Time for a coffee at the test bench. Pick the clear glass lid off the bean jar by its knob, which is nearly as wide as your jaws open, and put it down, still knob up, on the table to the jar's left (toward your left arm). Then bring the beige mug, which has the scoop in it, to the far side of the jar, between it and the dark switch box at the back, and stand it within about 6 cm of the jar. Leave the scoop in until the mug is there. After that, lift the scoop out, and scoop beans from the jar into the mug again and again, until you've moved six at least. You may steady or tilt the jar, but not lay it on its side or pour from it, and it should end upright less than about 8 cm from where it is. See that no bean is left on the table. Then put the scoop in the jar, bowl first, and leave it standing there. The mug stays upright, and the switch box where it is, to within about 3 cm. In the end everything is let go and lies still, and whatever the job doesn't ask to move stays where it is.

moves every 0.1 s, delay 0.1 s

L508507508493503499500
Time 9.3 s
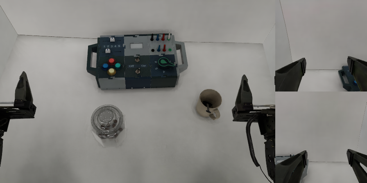C562 R575622325502500600600495498067 L427622329502497600600499498066

L515514515486506498500
L523516519482508498500
L526515519481508498500
L527515517481508499500
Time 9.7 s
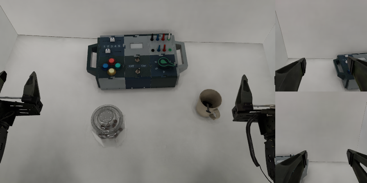C562 R575622325502500600600495498067 L433630334508518598600496492066

L527515515482508499500
L527516512482508500500
L528515510482508500500
L529515508482508500500
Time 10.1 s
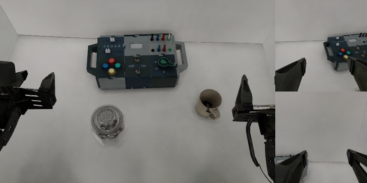C562 R575622325502500600600495498067 L442639338516542589599492485066

L530514506482508501500
L529514504482507502500
L530515502482507502500
L529514500482507503500
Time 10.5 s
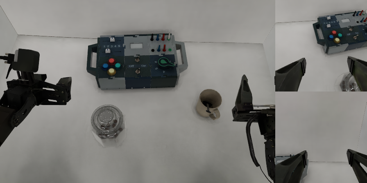C562 R575622325502500600600495498067 L451647339521563574598490480066

L529514498482507503500
L528514495482507504500
L528513494483507504500
L528512492483507505500
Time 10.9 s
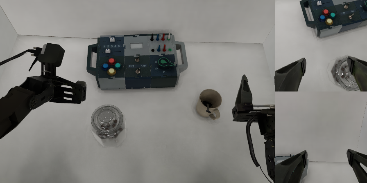C562 R575622325502500600600495498067 L459656337522581555596491475066

L527511491483507506500
L527511488483507506500
L526509487483506506500
L525508486484506507500
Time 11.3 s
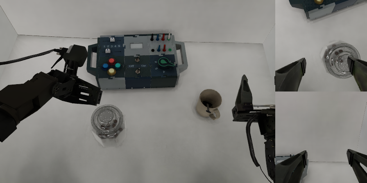C562 R575622325502500600600495498067 L467663332517593532595493470066

L524507484484506508500
L522506483485506508500
L520504485487506508500
L516500489491504506500
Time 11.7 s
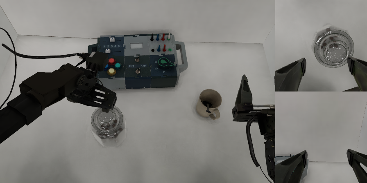C562 R575622325502500600600495498067 L474668325507599511594498466066

L512499492493503504500
L510499493495503503500
L509498495496503502500
L509496495498502502500
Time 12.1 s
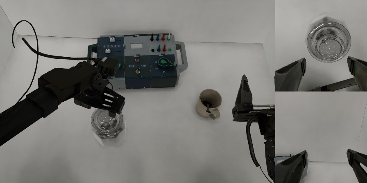C562 R575622325502500600600495498067 L476671322500600501593500463066

L507498497
L505499500
L505500501
L504500500
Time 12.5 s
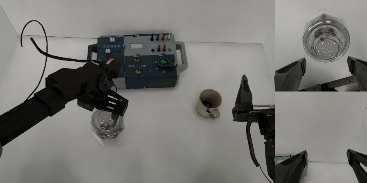C562 R575622325502500600600495498067 L477673321498600499593501463066

L503498499
L502497499
L502496498
L502496498
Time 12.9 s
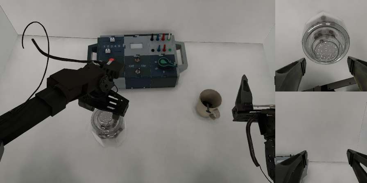C562 R575622325502500600600495498067 L477674321499600500593501463066

L502495499
L502495498
L502495499
L502495499
L500496500
L500496500
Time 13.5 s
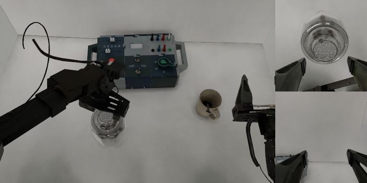C562 R575622325502500600600495498067 L478673321499600500593501462066

L500498500
hold
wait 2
L500510502
L499520504
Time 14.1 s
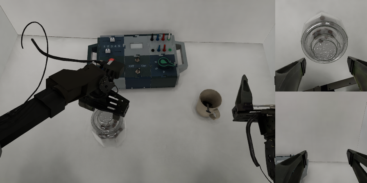C562 R575622325502500600600495498067 L478673321500600501593501462066

L499530503
L499535501
L499527501
L499515501
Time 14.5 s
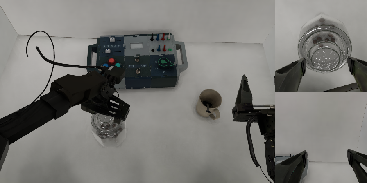C562 R575622325502500600600495498067 L478682322500600502593501462066

L498508500
L499506499
L498505500
L499505501498501501475
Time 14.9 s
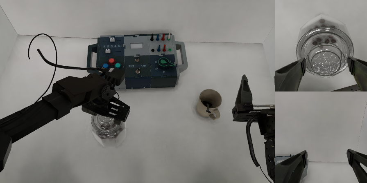C562 R575622325502500600600495498067 L478683322500600501593501462066

L499504500498501500475
L499502501499500500486
L500502501499500500486
L499501501500499500486
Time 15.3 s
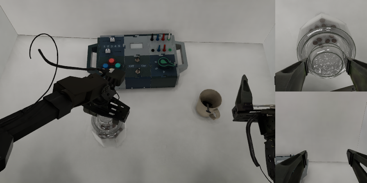C562 R575622325502500600600495498067 L478683321499600501592501461056

L499496501
L500490501
L500474502
L501459503
L502465503
L502478504502500498490
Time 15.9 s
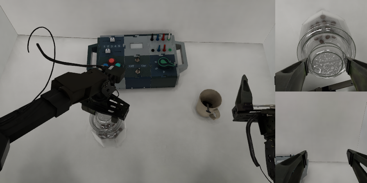C562 R575622325502500600600495498067 L477676321497600498592502461056

L502488504502500498490
L502489504502500498490
L502490504503500498490
L502490504503500498490
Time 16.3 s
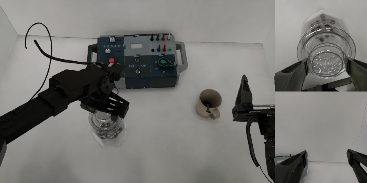C562 R575622325502500600600495498067 L477675321498600498592501462056

L502492504
L501495503
hold
hold
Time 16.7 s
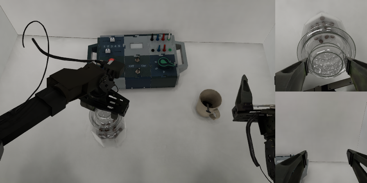C562 R575622325502500600600495498067 L478673322499600500592501462056

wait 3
R500507507495500502500 L485500500
R500514513489500504500 L470499500
R500516517487500505500 L459501499
R500517517486501505494 L456503497
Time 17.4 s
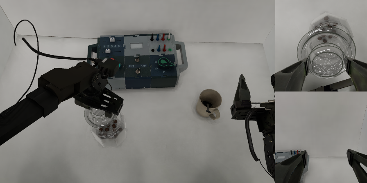C562 R575627329502511599600500498067 L470671323500600502592500461056

R500516516487501504494 L457504496
R500517516487501505500 L458504495
R501518515486501505500 L458506495
R501518515485502505500 L458508495
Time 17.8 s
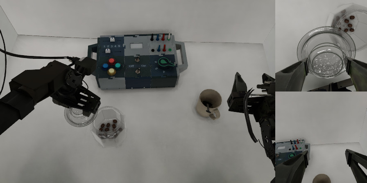C562 R575635334502529596600505497061 L456671323500600502592501461056

R501516513487502505500 L463508495
R501519514486503505493 L468519495
R503523515483504505493 L473530495
R503515510488503503500 L483526495497499500490
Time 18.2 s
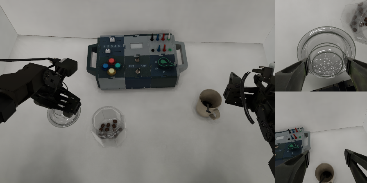C562 R575644339501548588599513492055 L443674324500600503592501461056

R503512508490502502500 L491533495496499500490
R503513508489503502500 L497542494496500500490
R503516508488504503500 L499547493496500500490
R503517507488503503493 L499549493496500500490
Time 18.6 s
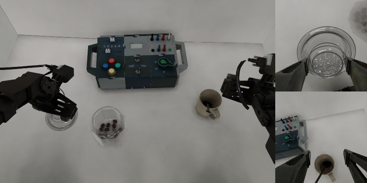C562 R576652341502561579598515485055 L441684324500600503592501461056

R503517507488503503493 L498550493496500501490
R503517506488504503500 L498550492496499501490
R504518505487505503500 L499550491496499500490
R504518505487505502500 L499550491496499500490
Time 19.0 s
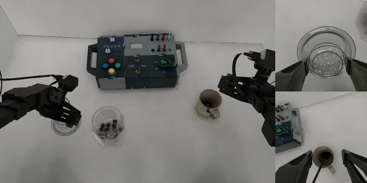C562 R576661343502574567596517478049 L441699325501600503592501461056

R504515504488504502500 L499546490496500501490
R504518503486505502493 L498538489496500501490
R504523502483507503494 L499531489496500500490
R505526501481508502494 L499521489496499500490
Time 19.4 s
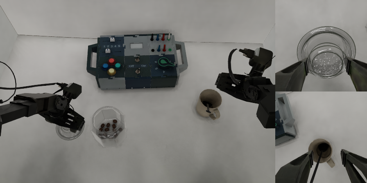C562 R577671343503586550594515469043 L441710325501600503592500461056

R506526500481508502500 L499513488496500501490
R506525498482508501494 L498509488496500501490
R506524497483508501500 L498509488496499501490
R505523498489506500500 L499508487496499500490
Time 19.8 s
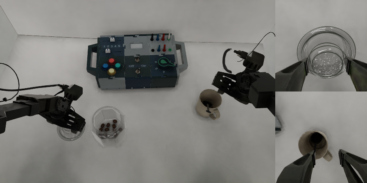C562 R578683341504596526590508457036 L441711325501600503592501461056

R504520501496503500500 L499508488497499500490
R503509502 L499506490497499500514
R503500502 L500504494498500501510
R503495500 L500502497499500500508
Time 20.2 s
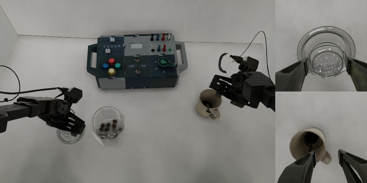C562 R578689342504598522589506454036 L441713323500600501592500462064

R502494499 L500501497
R502494499
R502494499
R501494500
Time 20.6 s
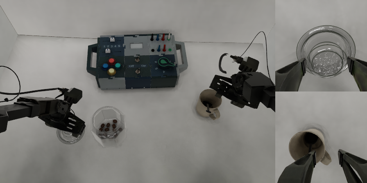C562 R579689341504597522589506454036 L441713322500600500593500462065

R501496500 L500488500
R500498500 L499477500
L500478502
L501477504
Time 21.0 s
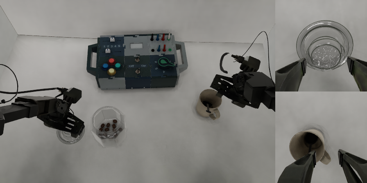C562 R579688341505597523589507454036 L441709321500600498592499462065

L501477505
L501475507
L501478507
L501481507
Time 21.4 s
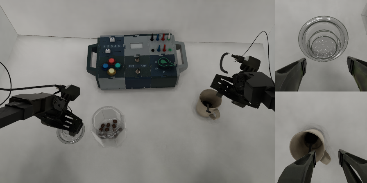C562 R579688341505597523589507454036 L441703320500600497592499462065

L501484507
L501484509503500500500
L501485508
L501485508
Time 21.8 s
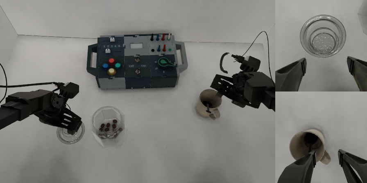C562 R579688341505597523589507454036 L441700320500600497592499461065

L501486508
L500489507
L500491508503499500500
L501493508503499500500
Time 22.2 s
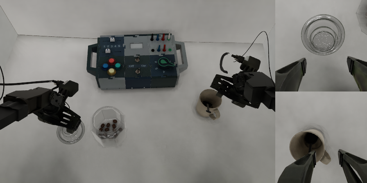C562 R579688341505597523588507454036 L441698320500600497592499461065

L501494508503499499500
L501494507503500499500
L501494508503500500500
L501495506
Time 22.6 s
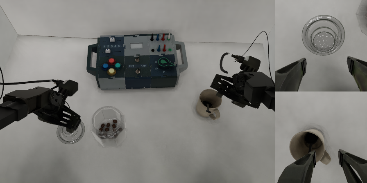C562 R579688341505597523588507454036 L441697321500600498592500461065

L500497504
L500498502
hold
hold
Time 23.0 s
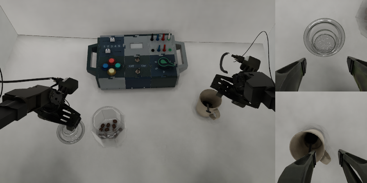C562 R579688341505597523588507454036 L441696322500600500592500461065

hold
R497510500499499500500
R492519501500497500500
R493531500
R493536499
R496528498
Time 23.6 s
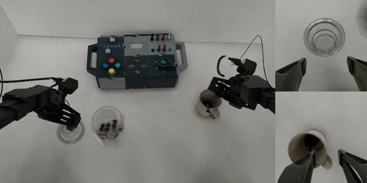C562 R578695342504597524589507455036 L441696322500600499592500461065

R497521497498499500494
R497519497498499500494
R497515497
R498510497
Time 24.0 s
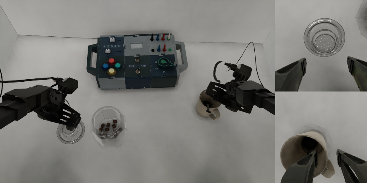C562 R578701342504597523589507456031 L441696322500600500592500461065

R498506497499499500469
R497505497499499500469
R498504498499499500484
R498504497
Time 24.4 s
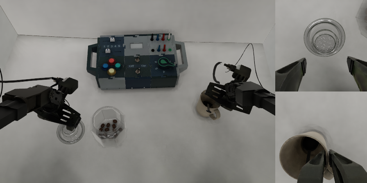C562 R578701342504597524589507456003 L441696322500600500592500461065

R498504497
R498504497
R498500497
R498495498
R497484497
R498473498
R498475502
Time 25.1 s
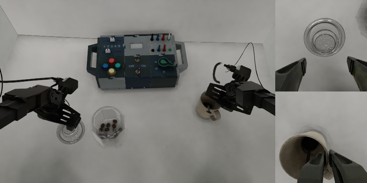C562 R577698340504598520589505456003 L441696322500600500592500461065

R499483506
R499490507
R498491507
R499494505
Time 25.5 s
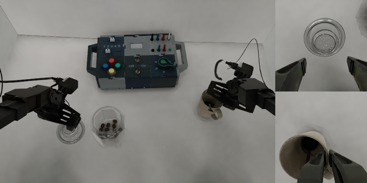C562 R577695341504598521590506456003 L441696322500600500592500461065

R499496504
R499498502
hold
hold
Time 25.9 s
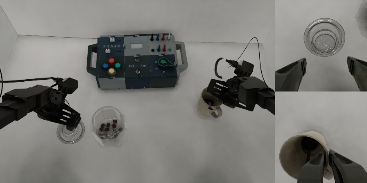C562 R577694342504597522590506456003 L441696322500600500592500461065

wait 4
R486500502500493500498
R471500505500486500497
R471501504500487500497
R468503503499486500497
R466504504498484500497
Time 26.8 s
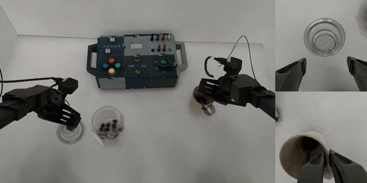C562 R568693344500597525595507471003 L441696322500600500592500461065

R472506503498487500498
R470507502498486500497
R467507503498484499497
R473506503498487499497
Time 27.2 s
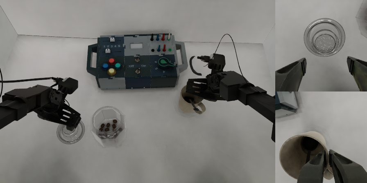C562 R557693347496597524599507490003 L441696322500600500592500461065

R469506503498486500497
R466507504498484500497
R473506502498488500498
R470506502498486500498
